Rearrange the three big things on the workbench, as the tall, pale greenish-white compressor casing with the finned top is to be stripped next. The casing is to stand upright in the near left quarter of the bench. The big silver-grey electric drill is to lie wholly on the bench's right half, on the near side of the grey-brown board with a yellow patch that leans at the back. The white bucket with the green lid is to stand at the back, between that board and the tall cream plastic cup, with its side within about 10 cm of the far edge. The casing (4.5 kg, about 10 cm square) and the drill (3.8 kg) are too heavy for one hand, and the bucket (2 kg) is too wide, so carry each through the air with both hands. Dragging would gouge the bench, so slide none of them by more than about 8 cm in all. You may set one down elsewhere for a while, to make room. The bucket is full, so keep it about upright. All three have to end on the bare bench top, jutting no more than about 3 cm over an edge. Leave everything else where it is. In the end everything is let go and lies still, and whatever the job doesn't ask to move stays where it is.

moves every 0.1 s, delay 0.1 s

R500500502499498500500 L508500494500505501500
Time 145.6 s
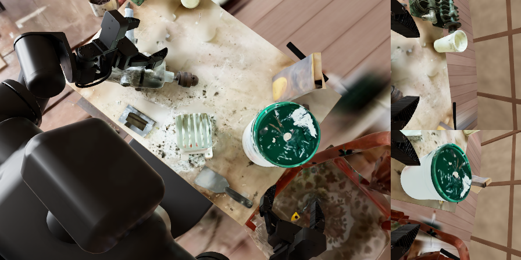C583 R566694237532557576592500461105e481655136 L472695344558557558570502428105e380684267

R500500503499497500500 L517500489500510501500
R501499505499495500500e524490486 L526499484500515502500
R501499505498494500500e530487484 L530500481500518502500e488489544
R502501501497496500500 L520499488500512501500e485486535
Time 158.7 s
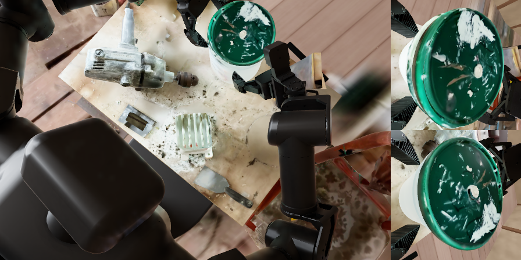C583 R540710332468571562588499547107e555668212 L519710354560572465449500414106e408649335

R484483540505492502500 L513483512499500495500
R485486539504492501500 L515486512499501494500
R485488539504492501500 L516488512499501494500
R485492532505493502500 L517492506499501495500
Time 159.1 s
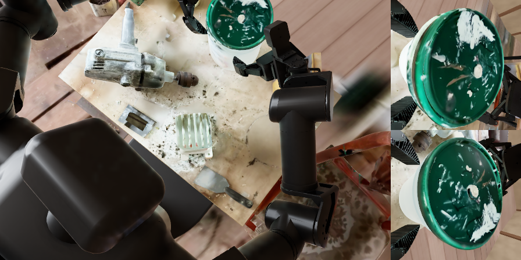C583 R540711344464572560586500552107e554664223 L518711364562572468454500411106e411648335

R484495526505494502500 L518495500499502495500
R484496518504495502500 L518495493498503495500
R482495514504495502500 L517494489498503495500
R485495509504496502500 L514495489499503495500
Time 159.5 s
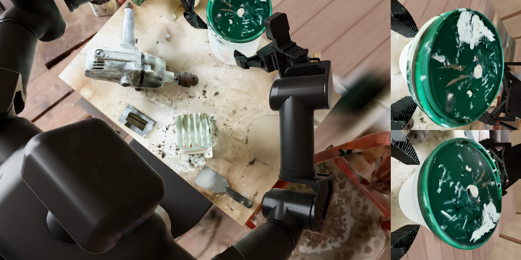C583 R541715348463571560584500553107e553663228 L518715368562572469456500410106e414649334

R487496506503497501500 L511496490499503495500
R489497504502498501500 L509496491499503496500
R491498504502498501500 L508496493499502497500
R492496505503498501500 L509493494500502497500
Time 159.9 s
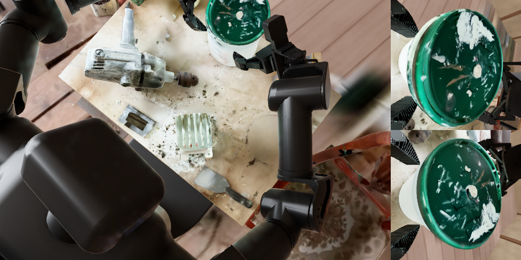C583 R541717348463572559584500554107e552664228 L518718368563571469455500411106e414650334

R493496504502498501500 L508494495
R494498502 L506496495500501498500
R495499501 L504498495
R494499501 L503498495
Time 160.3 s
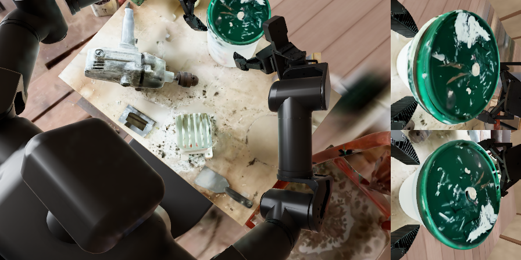C583 R541718348462571560584499554107e552664228 L518718368563571469456501410106e414650334

R495499499500499501500e504497499 L502498496
R497499499e505496498 L501498498499501499500
R499500498 L500499499
R499500498 L499499499
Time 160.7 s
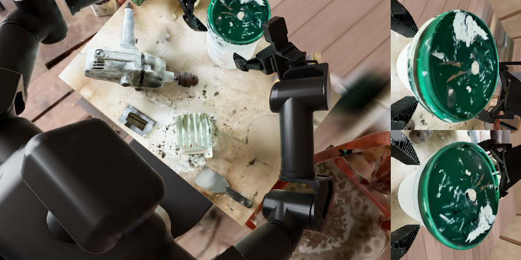C583 R541718348462571559584500555107e553663227 L518718368563571469455501411106e414651334

hold
hold
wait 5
R504497496 L496496503
R508493492 L492492507
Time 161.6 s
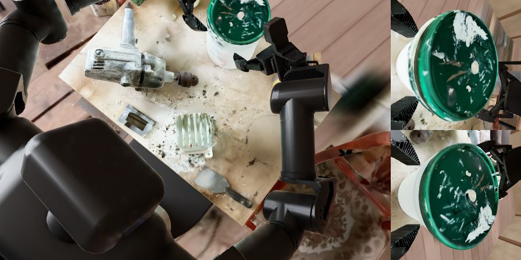C583 R540718347461571559583500555106e554663226 L517718368563570468454500411106e413650334

R512478491 L490478511
R514466492 L491465512
R512464491501497500500 L482471504501497499500
R509469488502492502500 L472484494500495498500
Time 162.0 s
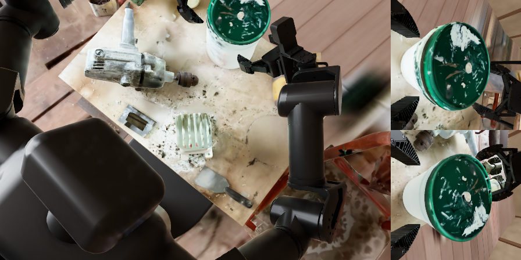C583 R543707342458570557582502558106e558660223 L513707370565569469456501410106e407647335

R508479489502493501500 L472496491499495499500
R506486487502494501500 L478501483500496499500
R500489482502492502500 L479503475500496498500
R500491479502492501500 L476506472499495498500
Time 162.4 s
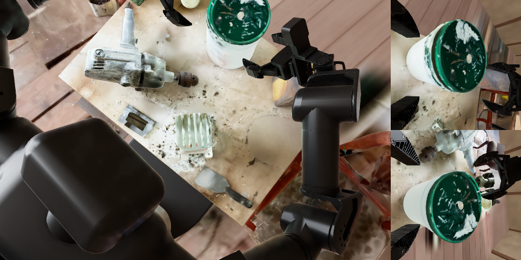C583 R543700336448567553573503568106e562657219 L503706363569567473462502408106e391644333

R501496488501496500500 L485506483
R500498488501496501500 L487505481500498500500
R496497482501493502500 L485502475500496498500
R497499477501492502500 L480504469499495498500
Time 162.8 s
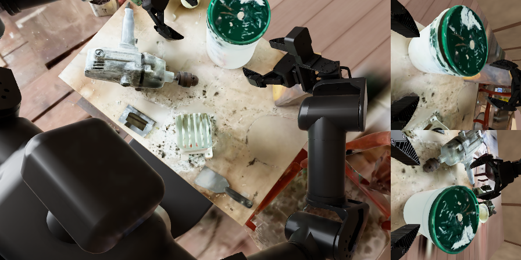C583 R540699329441565549566504575106e564657214 L497706354572565476467502406106e380642329

R499499487501495501500 L488503480
R499501487501496501500 L490502479500498500500e484495491
R496500482502493502500 L488500474500496498500e479490489
R496501478501492502500 L484502467499496498500
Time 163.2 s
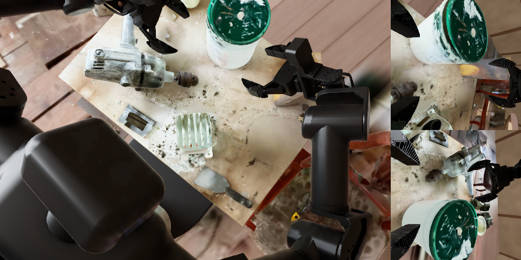C583 R538699321434562543558504582106e565657210 L492707344575562479472502404106e371638325

R499501488500496501500 L489503480
R499501488501496501500e498505493 L491502479500498499500
R495501481502493502500 L489500473500495498500
R494503478501492502500 L486501464499496499500
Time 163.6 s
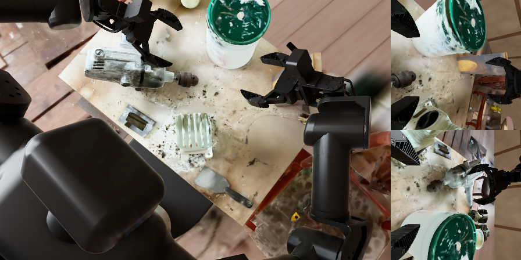C583 R535699314428559537549505587106e565658206 L488706334579560484478503403106e365632322

R498502488500496501500 L491503477
R498502488501496501500 L492502478499498499500
R495502482502493502500 L491499473499495498500
R494503478501492502500 L488501463498496499500
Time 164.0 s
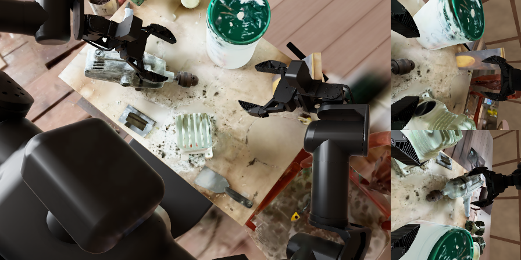C583 R532699307423556531540504592106e565659203 L485705323581557487482503402106e361626320

R498503488500496501500 L492501477
R498503488501495501500 L492501478500498499500
R495503481501492502500 L492499473501495498500
R494505478501492502500 L490500462498496499500
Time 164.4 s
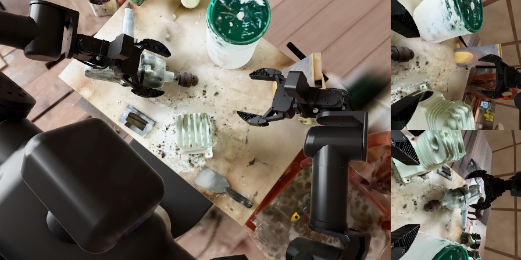C583 R529699300418553523529504595106e564659201 L482704313583555491488503401106e359621318

R498504488500496501500 L494500476
R498503487500496501500 L495500477499498499500
R495502482501493502500 L494499472501495498500
R493504478501492502500 L492499462499495498500
